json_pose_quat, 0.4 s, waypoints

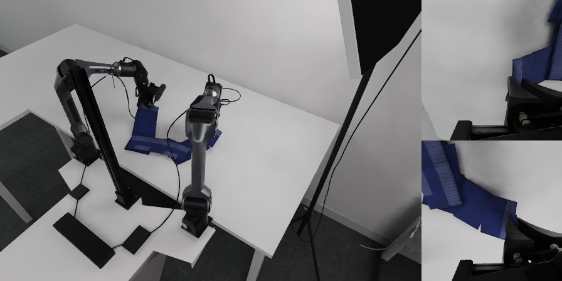R 385 -97 94, 13 12 -98, 99 1 13, 13. L 312 200 115, 19 7 -98, -95 -23 -20, 12. Camera -423 -622 1002, 58 37 -73, 55 -83 1
{"right": {"position": [0.385, -0.097, 0.094], "rotation": [0.002, 0.696, 0.712, 0.088], "gripper": 0.013}, "left": {"position": [0.312, 0.200, 0.115], "rotation": [0.084, -0.781, 0.616, -0.053], "gripper": 0.012}}

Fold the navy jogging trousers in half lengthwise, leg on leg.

{"right": {"position": [0.385, -0.145, 0.218], "rotation": [0.098, 0.635, 0.732, 0.225], "gripper": 0.000}, "left": {"position": [0.341, 0.159, 0.224], "rotation": [0.177, -0.689, 0.683, -0.165], "gripper": 0.000}}
